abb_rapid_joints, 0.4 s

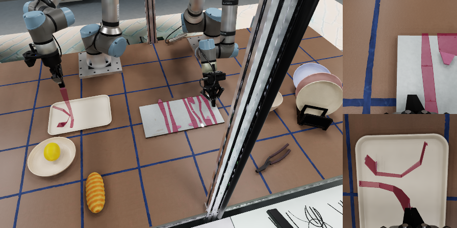R joints 45 -105 128 -119 -84 46, 384 -525 180, 14 1 -99, -99 1 -14, 2. L joints -98 -118 -133 17 95 -7, 542 183 24, 58 0 -81, 0 -100 1, 0. Camera 1324 -241 918, -65 16 -75, 25 97 0
T_ROB_R: MoveAbsJ [45.5,-104.9,127.8,-119.1,-84.2,45.7], vmax, fine, tool0;
T_ROB_R: g_MoveTo 2.1;
T_ROB_L: MoveAbsJ [-98.4,-117.9,-133.1,17.0,94.7,-7.5], vmax, fine, tool0;
T_ROB_L: g_MoveTo 0.0;

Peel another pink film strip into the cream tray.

T_ROB_R: MoveAbsJ [40.2,-97.7,141.6,-139.5,-83.7,40.5], vmax, fine, tool0;
T_ROB_R: g_MoveTo 0.0;
T_ROB_L: g_MoveTo 0.5;
